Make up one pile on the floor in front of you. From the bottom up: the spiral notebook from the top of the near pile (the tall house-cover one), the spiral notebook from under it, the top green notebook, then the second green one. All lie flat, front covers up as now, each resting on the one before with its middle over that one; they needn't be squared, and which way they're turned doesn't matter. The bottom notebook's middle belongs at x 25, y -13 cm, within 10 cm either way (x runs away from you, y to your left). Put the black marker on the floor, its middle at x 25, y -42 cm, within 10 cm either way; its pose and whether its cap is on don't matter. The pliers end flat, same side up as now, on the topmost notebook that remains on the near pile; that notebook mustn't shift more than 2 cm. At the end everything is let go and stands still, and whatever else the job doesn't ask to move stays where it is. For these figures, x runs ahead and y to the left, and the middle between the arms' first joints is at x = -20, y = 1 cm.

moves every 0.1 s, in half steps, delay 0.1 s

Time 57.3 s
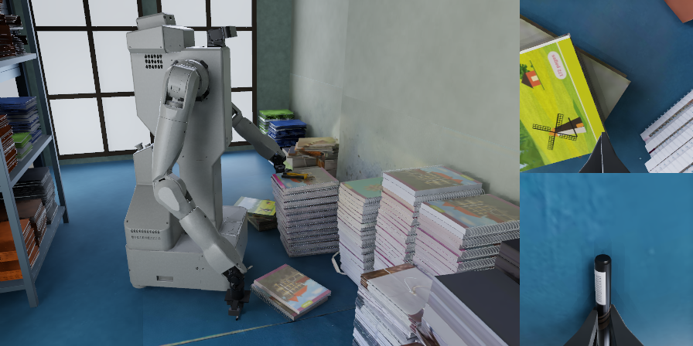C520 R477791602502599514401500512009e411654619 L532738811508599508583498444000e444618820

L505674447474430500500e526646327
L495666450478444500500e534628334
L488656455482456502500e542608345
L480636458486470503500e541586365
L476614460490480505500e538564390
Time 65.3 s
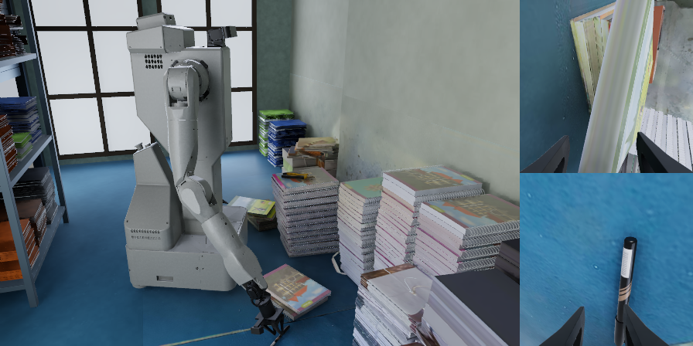C520 R519781559539591489424538553031e437653610 L446768822590538521537407508052e406647769

R487448529501496494500 L533504505
R489436551501490490500 L522504504
R498442544498492484500 L516504502
R487446557500488484500 L520502504
R486466546501490490500 L516502502
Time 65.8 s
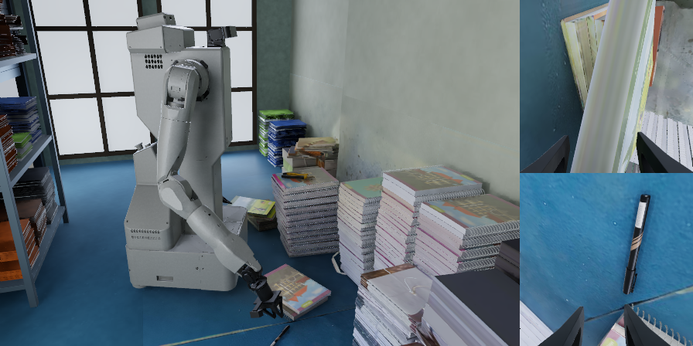C520 R519766567548587491425546547032e416654616 L451769823590538521537407508052e412649770

R492442561500486482506e431494539 L512500501500500500460
R493420577500482476506e418490546 L504498500500500500460
R497400599501478470507 L502496500500500498460e502500500
R484410602502476474500 L500506500498500502462e516504500
R483410594500478474505 L504508498496498502462
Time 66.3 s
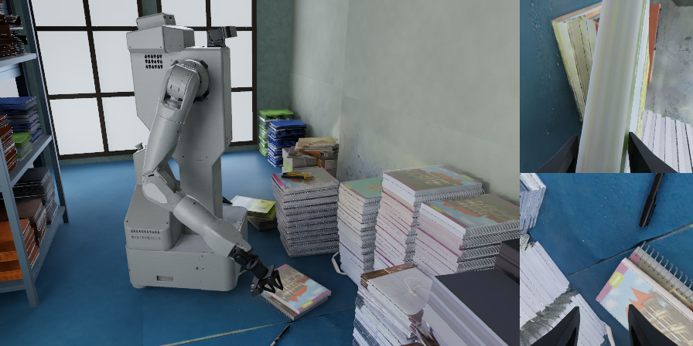C520 R519747586565576501429561535039e398652624 L453768823591536521535407506038e413649770

R488406589499478472500 L504506500496500502462
R491404591499478472505 L498508498
R491404591499476472500 L502506500
R491404591499476472505 L502506500
R490406589500478474500e447474517 L498508500
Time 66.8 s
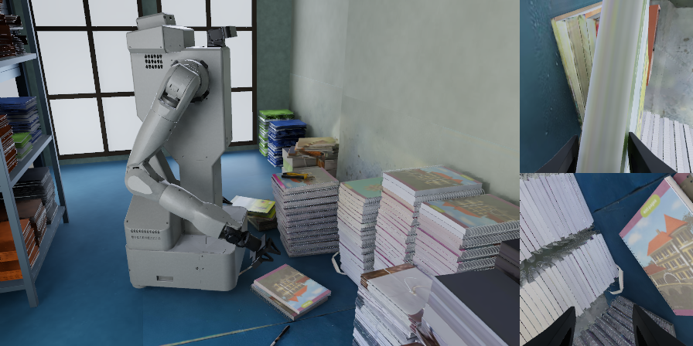C520 R518722609581557516441578521046e380645629 L453768823591535521535406507038e415649770

R490406589500478474505e453474516 L498508498
R495402591499478472500 L500506500e492498501
R493402593499476472505 L500506500e488498501
R493404591499476472500 L496506502
R494404587499478472505 L496506500
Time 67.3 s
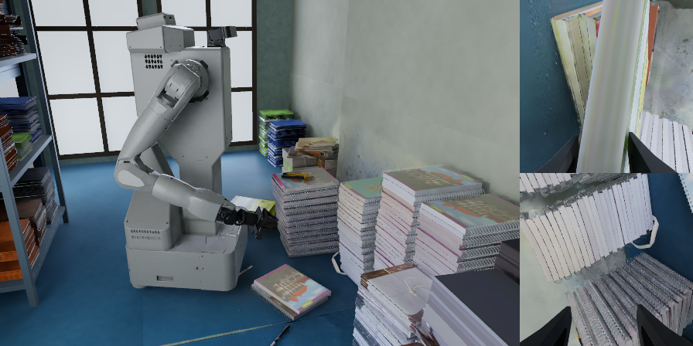C520 R517697634587536533459591510052e369640631 L453768823591535522534406508038e415649770

R494402583497478472500 L496506500
R494400587499476472505 L496506500
R494402587499476472500e489492495 L496508500
R496406585497478472505e496496496 L496508500
R496404585499478472500 L500506502e500502496
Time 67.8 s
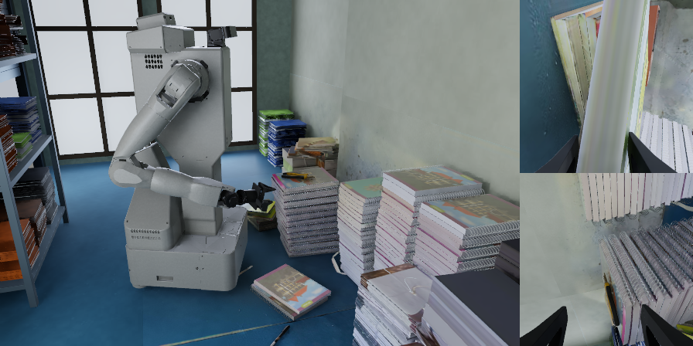C520 R516673656585515551482598502059e364637629 L453768823591535522534406508038e414649770

R495418573500480476500 L498506502e494500497
R499434554498484480500 L498506500
R503456534499490486500 L500506500e493500495
R502470522501494492500 L498506502
R501486510 L496506500
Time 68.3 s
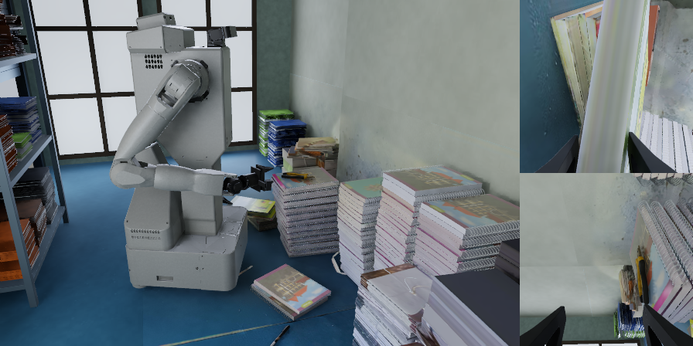C520 R515656671579501562499600500061e365637627 L453768823591535521534406508038e415649770

R500496504 L496508498
L496508498e501502494
L500506500
L500508498
L496508498
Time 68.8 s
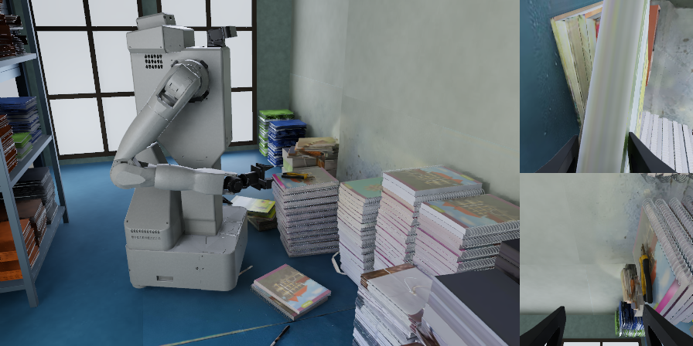C520 R515655672578500562499600501061e365637627 L453768823591535521534406508038e414649771

L500506498e499502494
L498506498
L496508496
L496508496
L500508496
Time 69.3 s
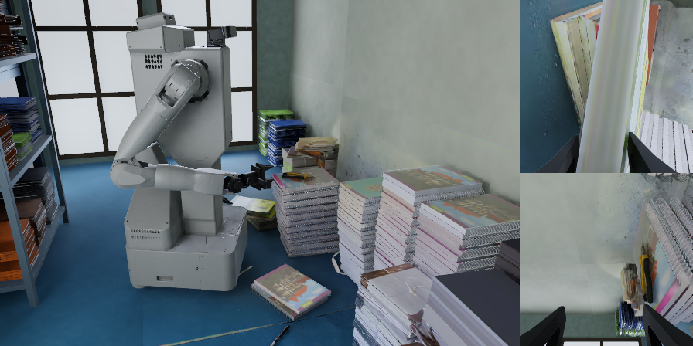C520 R514655672578500562499600501061e365637627 L453768824591535521535406508038e414649770

L500508496
L500506498e496500496
L500506498e492500497
L496506498
L496508496
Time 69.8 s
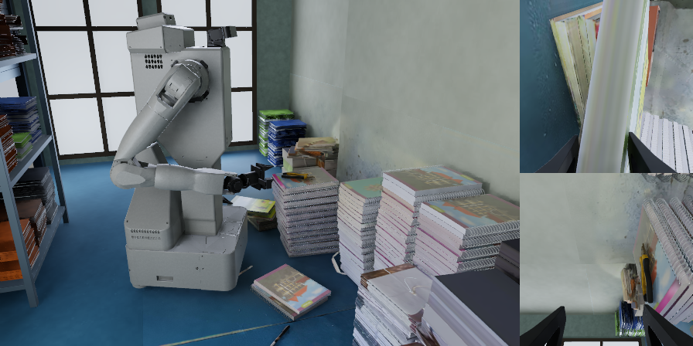C520 R514655672578500562500600501061e365637627 L453768824591535521534406508038e415649770

L496508496
L500506498e498500496
L498506498
L496506498
L498506496e495500494
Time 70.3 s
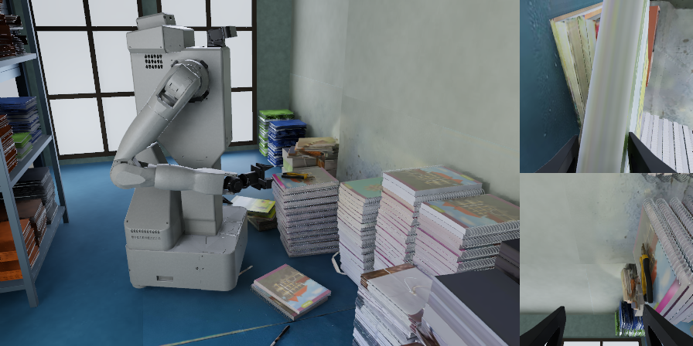C520 R515655672578500562500600501061e365637627 L453768824591535522534406508038e415649771

L498506498
L498506498
L498506498e493500495
L498506498e493500495
L498504498e493500493
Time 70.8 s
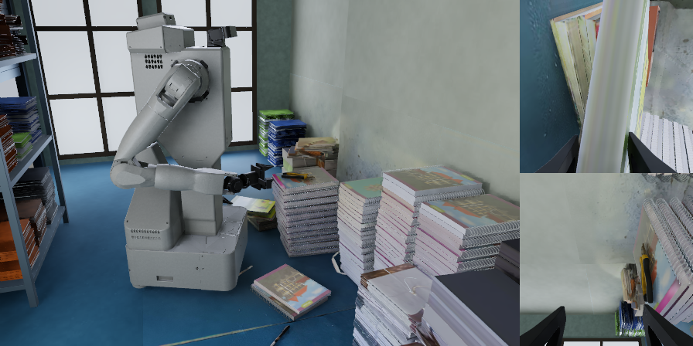C520 R515655672578500562500600501061e365637627 L453768824591535522534406508038e415649771

L498504498e493502493
L496506496e497502490
L495508494
L495508492
L499506494e496498500
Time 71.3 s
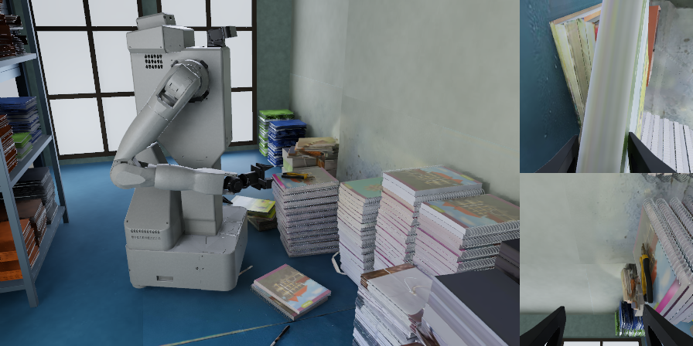C520 R515655672578500562500600501061e365637627 L453768824591536521535407507038e414649770

L500506496
L496506496
L498504496e496498500
L495506494
L494506497
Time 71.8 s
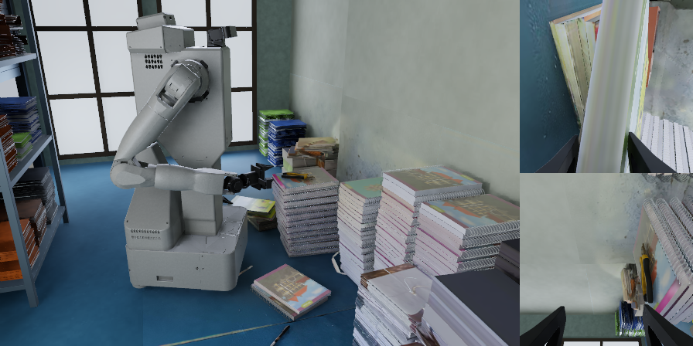C520 R515655672578500562500600501061e365637627 L454768824591535522535406508038e414649771

L498506496e496500498
L497504494e490498499
L498504498e492498499
L496506496e498500496
L498506496
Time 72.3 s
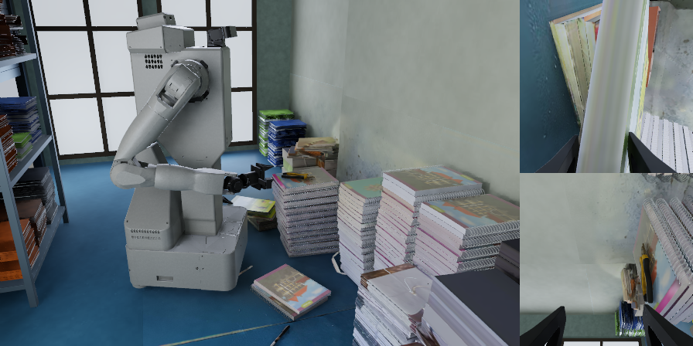C520 R515655672578500562500600501061e365637627 L454768824591535521535406508038e414649771

L498504498
L498504498e494500497
L496506496
L496506496
L498504496e491500495
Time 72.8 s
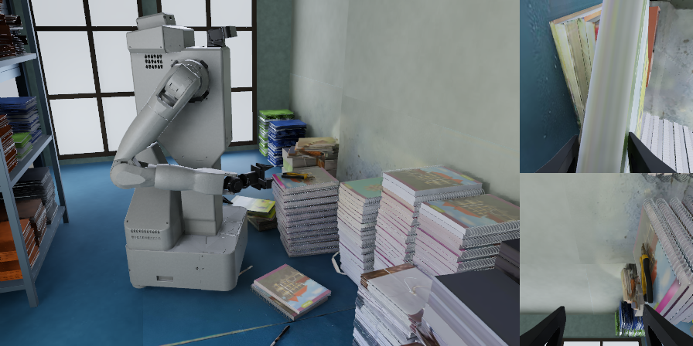C520 R515655672578500562500600501061e365637627 L454768824591535522534406508038e415649771

L498504496e489500495
L494506497
L493506495
L499506494e494500497
L496504496
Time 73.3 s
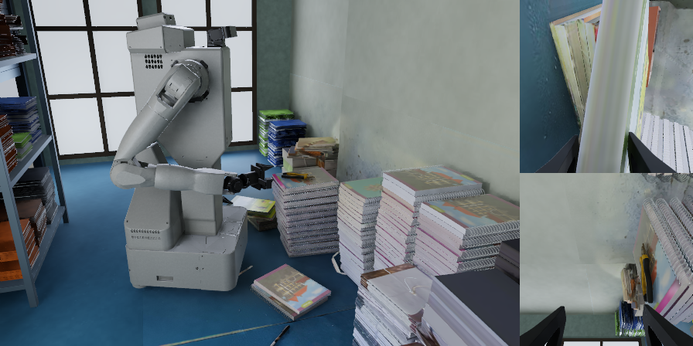C520 R515655672578500562500600501061e365637627 L454768824591536521535407507038e415649771

L500504496
L496506496
L496504498
L500504496e497502494
L496504496
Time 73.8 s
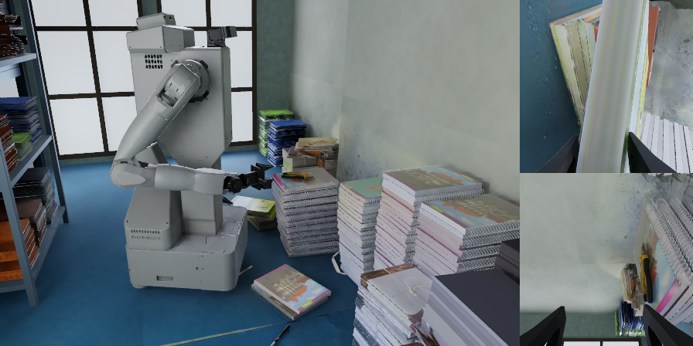C520 R515655672578500562500600501061e365637627 L454768825591536521535407507038e415649771

L495506494
L495506494
L499504494
L499504494
L495506494
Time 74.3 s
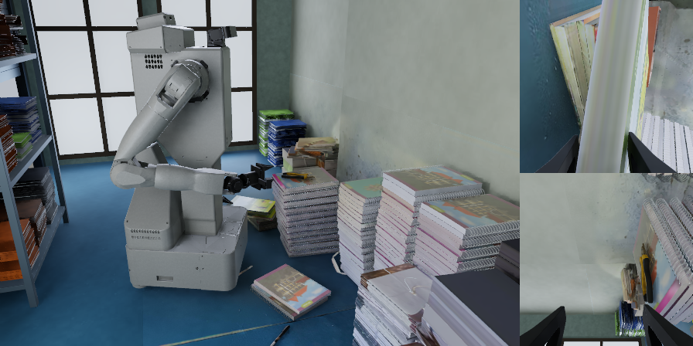C520 R515655672578500562500600501061e365637627 L454768825591536521535407507037e414649771

L495506494
L499504494
L499504494
L496504496
L496504496
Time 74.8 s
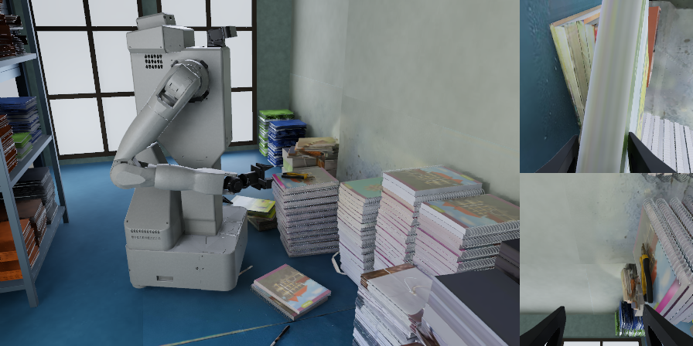C520 R515655672578500562500600501061e365637627 L454768825591536521535407507037e414649771

L495506494
L498494496500500498490
L502484496501500492490e466492499
L502462496504500484490
L508440499507500473490
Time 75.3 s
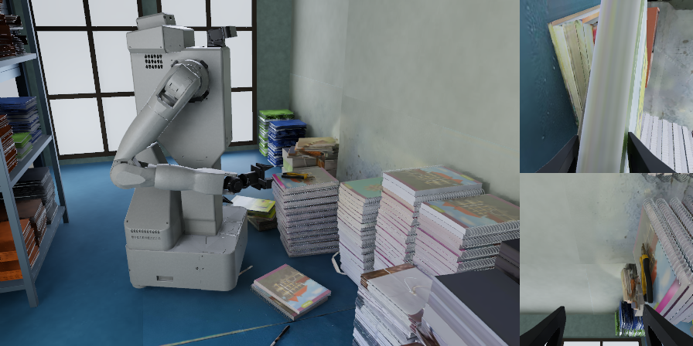C520 R515655672578500562500600501061e365637627 L454767825591534522534406508036e411648772

L506424499509502467465e455488496
L504424500509502467470
L506418499509498463473
L506418501509498465476
L515398507511500463477
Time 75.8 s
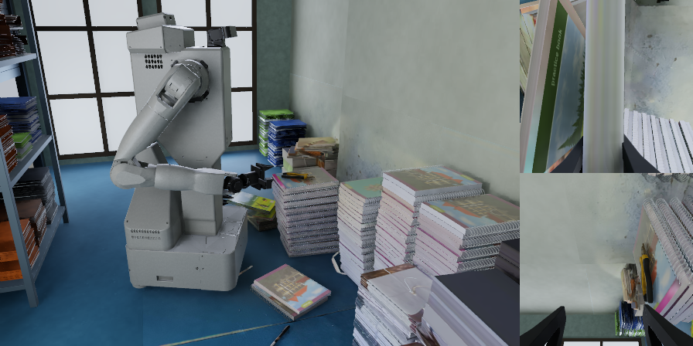C520 R515655672578500562500600501061e365637627 L456755823596518521517402504023e400644771

L519378510510500461477
L528356519511502463490
L532350519509502469490
L539340512507506473490
L545326510508506475490
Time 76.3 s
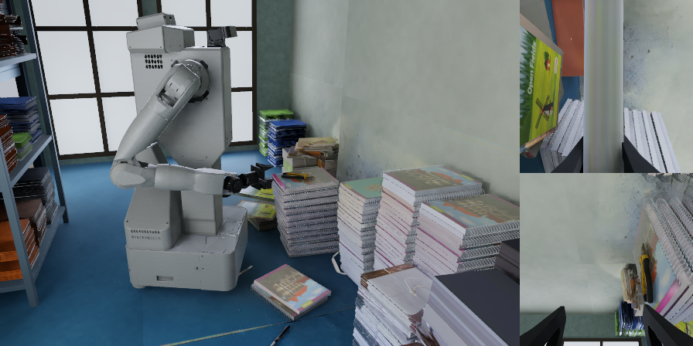C520 R515655672578500562500600501061e365637627 L463737821598507517507400503023e383635773

L551318511508508477490e411428511
L557310511506510477490e422434503
L557312505506508475490
L552322493504508474490
L550340481502508478490e456466478
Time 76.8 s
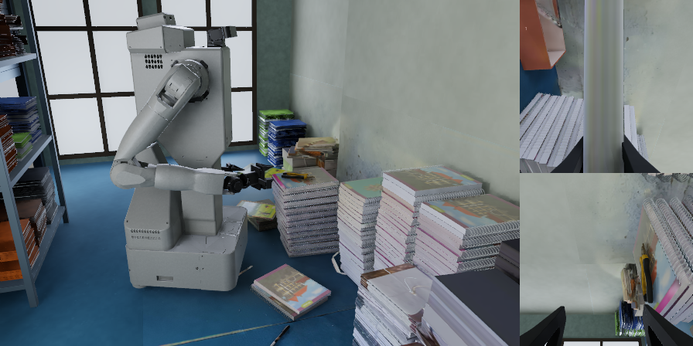C520 R515655672578500562500600501061e365637627 L476705821599506509506400500023e365620775

L550344479502508480490e464480459
L553344467502506474490
L551352447498506474490
L552366431500510478490e480504440
L551366429500508476490e488520419
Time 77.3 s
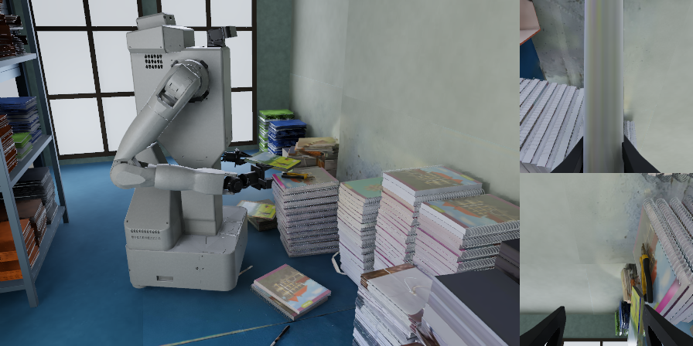C520 R515655672578500562500600501061e365637627 L488682811600508498508400499023e357614769

L554366414497506472490e493526406
L556374396495508472490
L552386393495510472490
L549390401498508474490e507522425
L543400403498506476490e510526415
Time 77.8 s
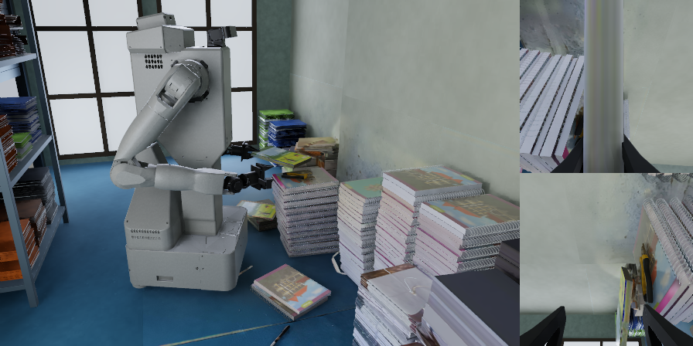C520 R515655672578500562500600501061e365637627 L499666786599508487508400498023e355617754

L544408393494504476490e510522417
L541416382491506473490
L537420386493508473490
L535428398494504474490
L533436398494504476490
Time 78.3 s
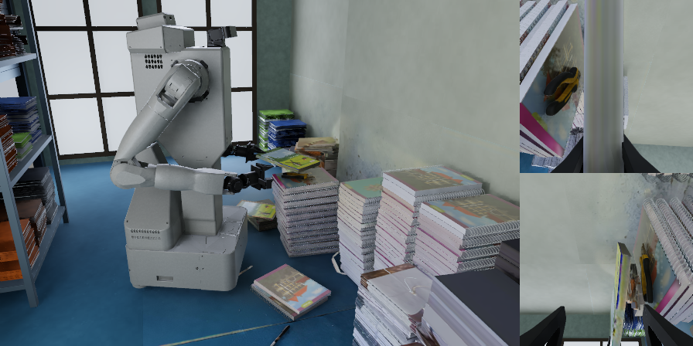C520 R515655672578500562500600501061e365637627 L507661757597509478508400497023e356620740

L532438392492504477490e505506491
L531436387492506475490e507508505
L530434393494506474490
L532434396494506476490
L532436415492504477490e518520520
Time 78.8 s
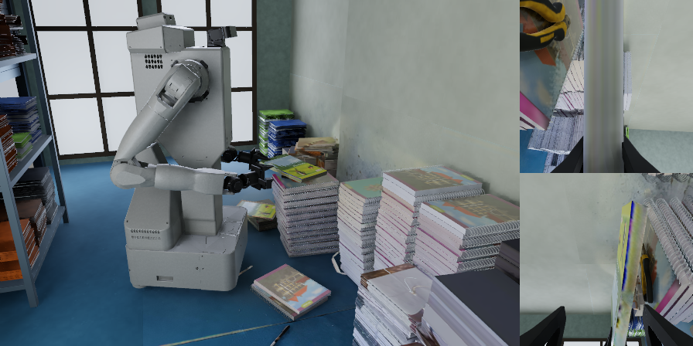C520 R515655672578500562500600501061e365637627 L513662728595509470508400496023e358622737

L529434425488504475490e519520534
L522436456492502475490
L516444478494498478490
L512446497492494479490e506506524
L510444499490496477490e504504526
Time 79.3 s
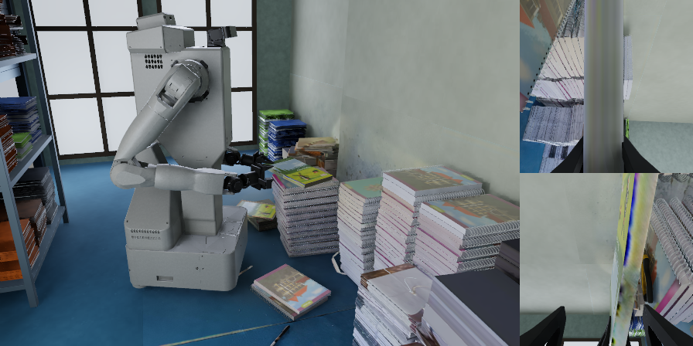C520 R515655672578500562500600501061e365637627 L516661713594509467508400496023e361625740

L508442501492500477490
L509442505492498477490
L509442505490496479490
L508442503490496479490
L506448503492498481490
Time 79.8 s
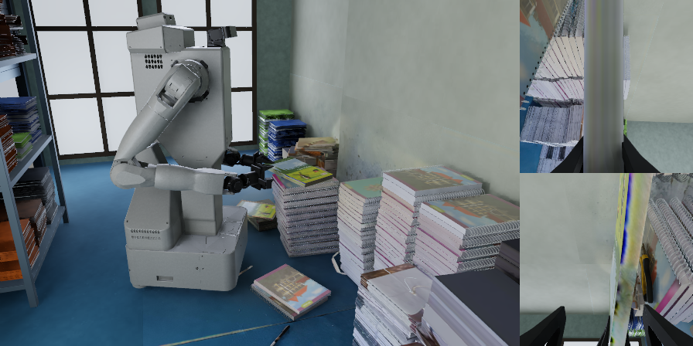C520 R515655672578500562500600501061e365637627 L517659713594506466505400497023e362626743

L504462502495498486490
L502480500497500492490
L500492500
L500496500
hold
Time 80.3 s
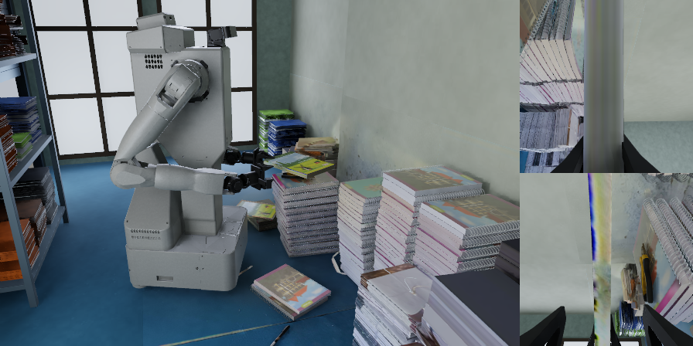C520 R515655672578500562500600501061e366637627 L517654713594499467498400500023e362626743

hold
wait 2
R511498505
R519498510500496500500
R540494524500492498500
R557492533500490500500
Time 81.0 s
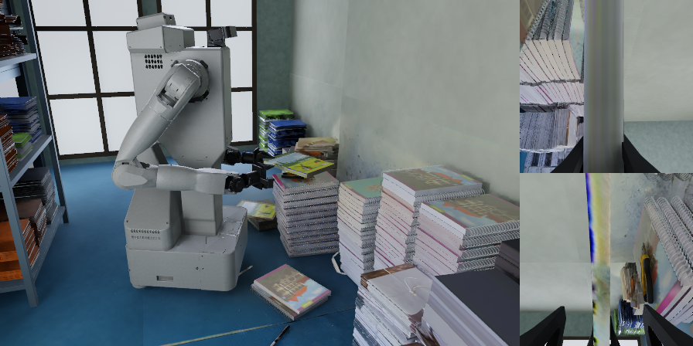C520 R517655674577500564500600500061e368639627 L517654713594498467498400500023e362626743

R562492536500494500500
R556490535
R548494538
R544502538
R537500529
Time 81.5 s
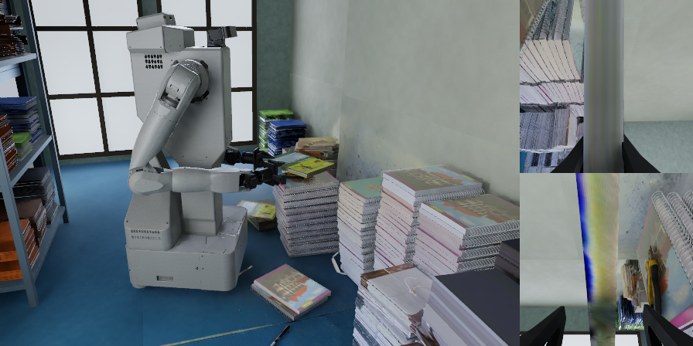C520 R529654683574501567499600500061e381646631 L517654713594498467498400500023e362626743

R528496521
R515498509500500500460
R504504504500500500460
R500504500500500500460
R500502500500500500473
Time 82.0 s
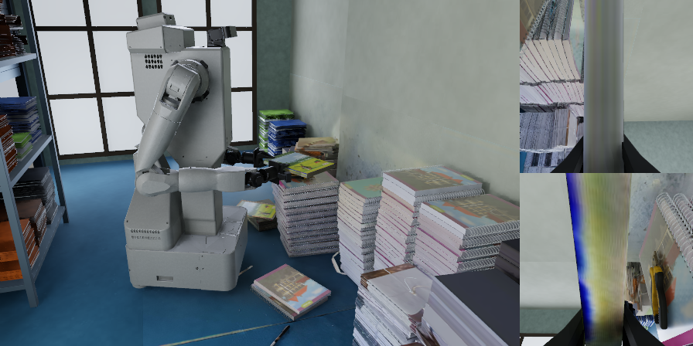C520 R534653687574500567500600500025e386648634 L517654713594498467498400500023e362626743

R500502500500500500477
R500502500500500500477
R500502500500500500477
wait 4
L500502500500500500540
L500504500500500500540
L500512500500500502540
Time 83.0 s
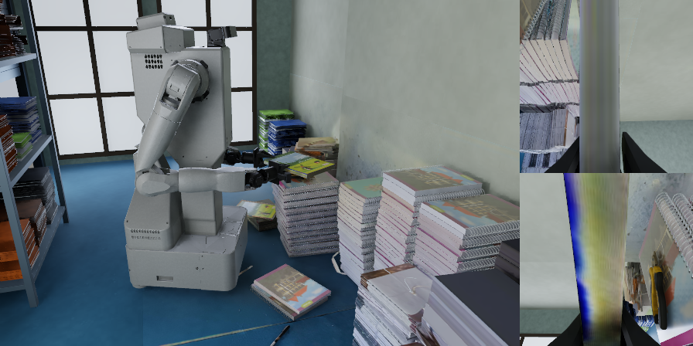C520 R534654686574501567499600500023e386648634 L518653713594496467496400501039e362626743

R498492502 L498522500503500506524e505502534
R498482502 L496526504503500506510e504502542
R498482504 L495532507505502506500
R498484504 L483536532505500508500
R502486502 L471538557505498510500
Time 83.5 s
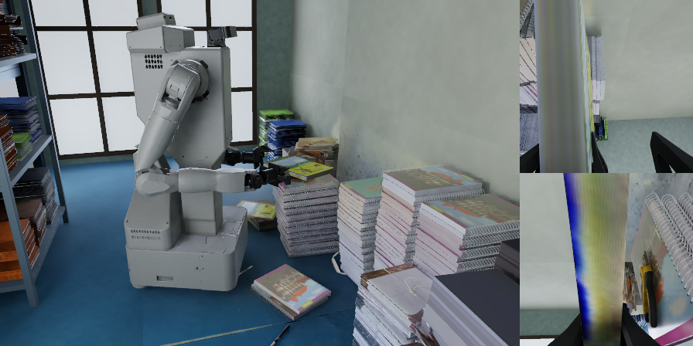C520 R533657686574503567498600498023e386648634 L517651713594491467492400504074e363626749

R502488498 L472542585511498511500
R505492493 L475548595513500511500
R505494485 L496550609519498508495
R502496478 L515556617523496506495
R494504454 L526560626527496506492
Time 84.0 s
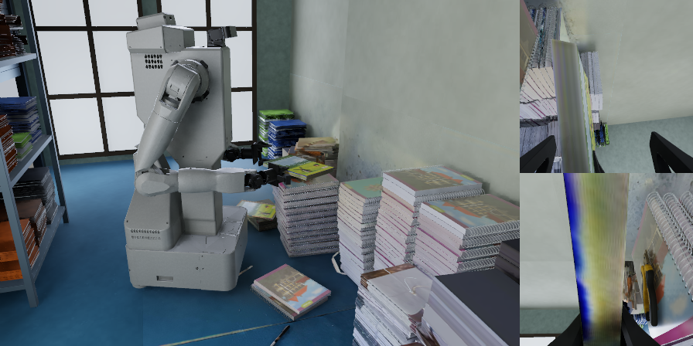C520 R533657686574503567498600498023e385648632 L516651736594489469487401497071e362623757

R490510435 L532554630526496504495e535524529
R487520407 L535552631524496504493e538528520
R484530391 L535554631522492504500
R481536381e487484405 L523566620521492508494
R479536381e488480397 L518572623521494510500
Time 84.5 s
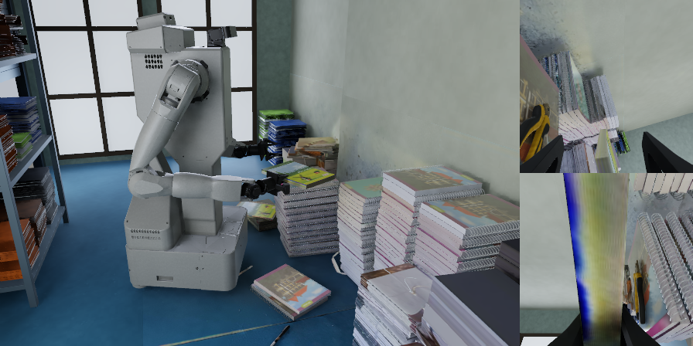C520 R531660665575501566500600499023e383646622 L524655766595486471480404480060e370629766

R479536381 L506582622519492514495e532518517
R481540381 L497594613518492516500e528520503
R488554397500500502490e502476415 L480606604510488519500
R486564417500498504490e510478417 L467624594506490524500
R488584437498498504490 L453632593507488527500
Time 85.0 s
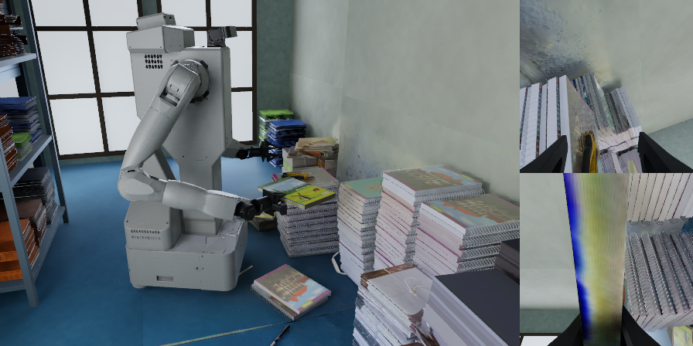C520 R527671638574501567499600499023e382642602 L525668791596490474482406470055e378633771

R495602446495502507490 L445636594507488529500e508506497
R505618467495504507490 L433632579503488530500e503508486
R505622487497502506490e546518496 L424634569499486530500
R506626495495502509490e551520503 L408632551495488531500
R509628489491506509490 L396628548495488531500
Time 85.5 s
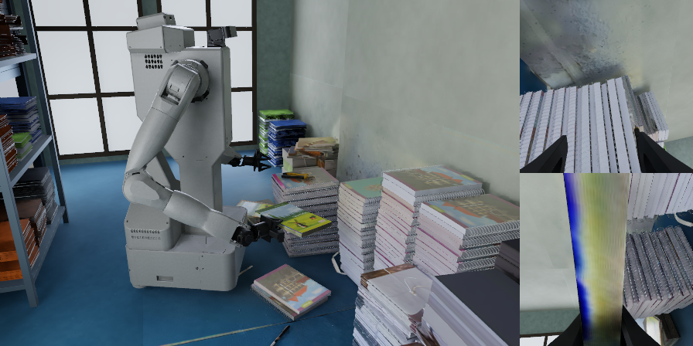C520 R524700631573510567493600494023e389643595 L513691809598503480497405469055e379634772

R514624481491508509490 L383620539495488531500e477496470
R515620487491508511490 L374620530493486533500e474498460
R514616495491506511490 L363614517489484531500
R512616497489506511490 L356612506487488531500
R512598495491504511490 L350608508489488531500
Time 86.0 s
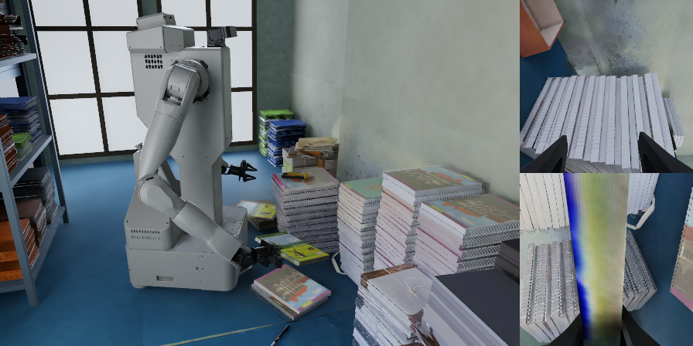C520 R523733629574524563481597484023e401648600 L490711814598515487512403477055e375633766

R511580493491504511490 L350606508489488531500e476492462
R513548493494504505490e537514527 L350604504489488531500e482498460
R513530493e526510522 L349606500487486531500
R510510499 L365608497487488529500
R506502499 L376606504491486529500
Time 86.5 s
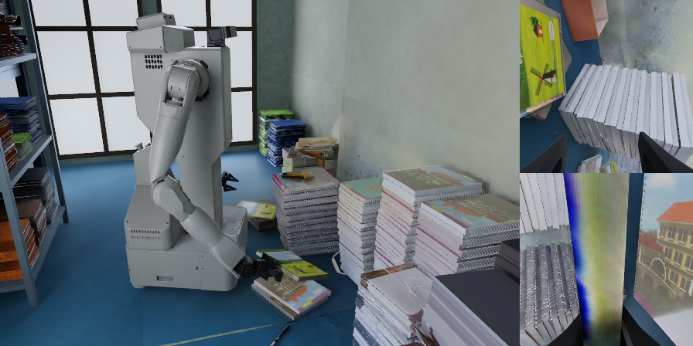C520 R524749629573533559475594479023e410652605 L461730814596527493527404490055e372632760

R506498495 L404612507493484527500e531528483
R503498494 L434614504494482523500e553542483
R503498494 L470620499496478520500
R503498494 L485626493496478520500
R503498494 L488620497496480518500
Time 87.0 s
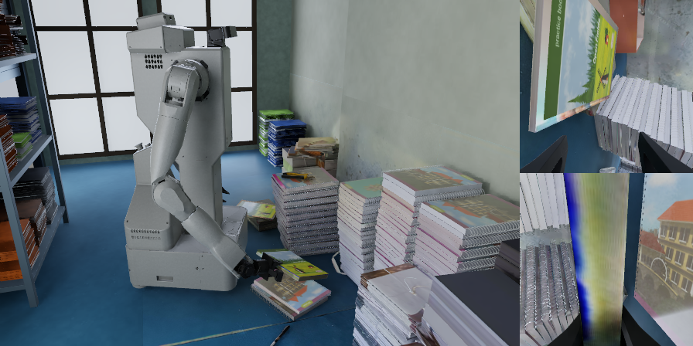C520 R524749629573533560475595479023e411652606 L448752816593537505537407500055e382639758

R504498496 L488612499496482518500
L487582507498488516500
L487558507499492514500
L476538506499496514500
L468530501498498516500
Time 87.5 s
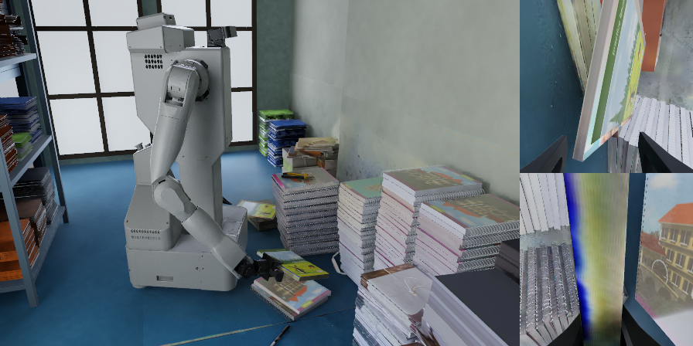C520 R525749629574532559475595479023e411652606 L452768816591539516538408506055e402648760

L464526497498500516500
L459526496498500516500
L462524498497500514500
L461524496497500514500
L470516497499500510500
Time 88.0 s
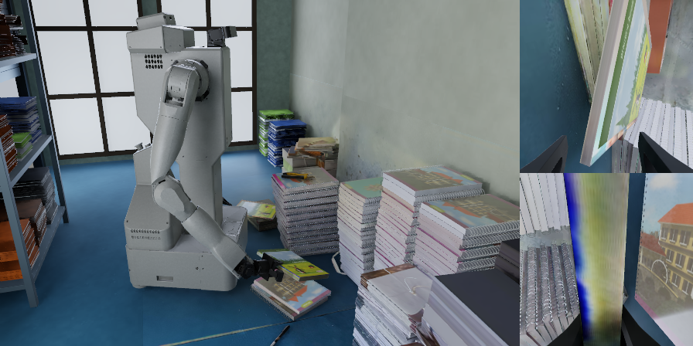C520 R525749629574532559475595479023e411652606 L451769816589542516541409507055e403648761

L482510496499500506500
L492506499
hold
hold
hold
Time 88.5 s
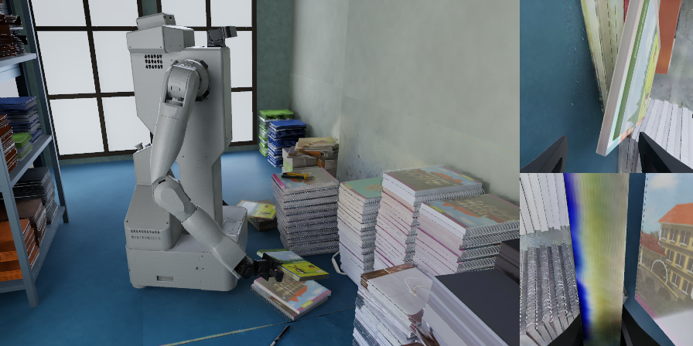C520 R525749629574532559475595479023e411652606 L447771816588545516544411507055e403648761

hold
R500512500 L508502501
R500522500 L516502502
R500548502 L530504503
R501564508 L541504506
R505566506 L547504508
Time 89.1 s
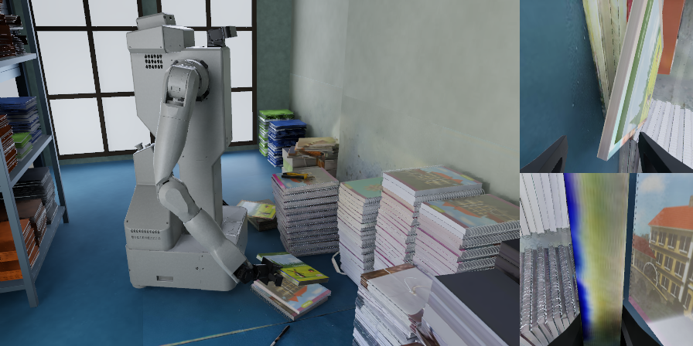C520 R524755627574531559476595480023e417653607 L450772815587546516545411508055e404649761

R509556507 L549504509
R511536505500500502490 L547504510
R513524505 L545504508
R506514503498500500508 L537504507
R496514504496498502500 L529502507
